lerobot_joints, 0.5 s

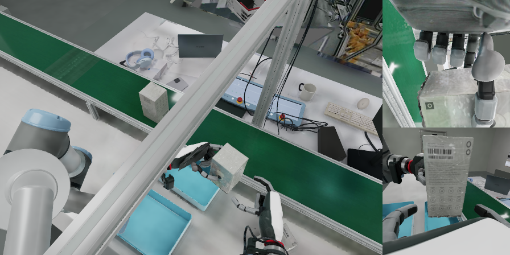R joints 14 -56 138 -254 -35 -27, 442 -63 366, 24 97 -9, 97 -24 4, 100, tips -28 59 215, -29 181 214, -33 93 138, -54 91 136, -77 93 132. L joints -17 -119 -140 52 51 29, 463 62 372, 4 -100 0, 100 4 0, 84, tips 5 76 206, 5 181 205, 21 107 130, 41 110 127, 63 116 119. Camera 19 -113 1278, 48 33 -82, 56 -83 0
{"right_j1.pos": 14.0, "right_j2.pos": -56.1, "right_j3.pos": 137.9, "right_j4.pos": -254.4, "right_j5.pos": -35.2, "right_j6.pos": -26.5, "right_grip.pos": 94, "right_thumb_x.pos": -28.1, "right_thumb_y.pos": 58.9, "right_thumb_z.pos": 215.1, "right_index_x.pos": -29.5, "right_index_y.pos": 180.7, "right_index_z.pos": 214.2, "right_middle_x.pos": -33.3, "right_middle_y.pos": 93.0, "right_middle_z.pos": 138.0, "right_ring_x.pos": -54.1, "right_ring_y.pos": 90.7, "right_ring_z.pos": 136.3, "right_little_x.pos": -77.0, "right_little_y.pos": 93.2, "right_little_z.pos": 131.9, "left_j1.pos": -17.1, "left_j2.pos": -119.0, "left_j3.pos": -139.8, "left_j4.pos": 52.0, "left_j5.pos": 51.2, "left_j6.pos": 29.1, "left_grip.pos": 80, "left_thumb_x.pos": 5.3, "left_thumb_y.pos": 75.6, "left_thumb_z.pos": 206.0, "left_index_x.pos": 4.8, "left_index_y.pos": 181.4, "left_index_z.pos": 204.6, "left_middle_x.pos": 20.8, "left_middle_y.pos": 106.8, "left_middle_z.pos": 130.5, "left_ring_x.pos": 41.2, "left_ring_y.pos": 109.7, "left_ring_z.pos": 126.6, "left_little_x.pos": 62.8, "left_little_y.pos": 115.9, "left_little_z.pos": 119.0}

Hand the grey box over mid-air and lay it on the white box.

{"right_j1.pos": 12.6, "right_j2.pos": -55.0, "right_j3.pos": 138.6, "right_j4.pos": -255.4, "right_j5.pos": -32.0, "right_j6.pos": -19.9, "right_grip.pos": 100, "right_thumb_x.pos": -28.1, "right_thumb_y.pos": 59.6, "right_thumb_z.pos": 215.1, "right_index_x.pos": -29.4, "right_index_y.pos": 179.9, "right_index_z.pos": 214.3, "right_middle_x.pos": -33.3, "right_middle_y.pos": 93.0, "right_middle_z.pos": 138.0, "right_ring_x.pos": -54.1, "right_ring_y.pos": 90.7, "right_ring_z.pos": 136.2, "right_little_x.pos": -77.0, "right_little_y.pos": 93.2, "right_little_z.pos": 131.8, "left_j1.pos": -17.1, "left_j2.pos": -119.0, "left_j3.pos": -139.8, "left_j4.pos": 52.1, "left_j5.pos": 51.2, "left_j6.pos": 29.1, "left_grip.pos": 36, "left_thumb_x.pos": 5.2, "left_thumb_y.pos": 75.4, "left_thumb_z.pos": 206.0, "left_index_x.pos": 4.9, "left_index_y.pos": 181.1, "left_index_z.pos": 204.6, "left_middle_x.pos": 20.7, "left_middle_y.pos": 106.8, "left_middle_z.pos": 130.4, "left_ring_x.pos": 41.3, "left_ring_y.pos": 109.7, "left_ring_z.pos": 126.7, "left_little_x.pos": 62.8, "left_little_y.pos": 115.9, "left_little_z.pos": 119.0}
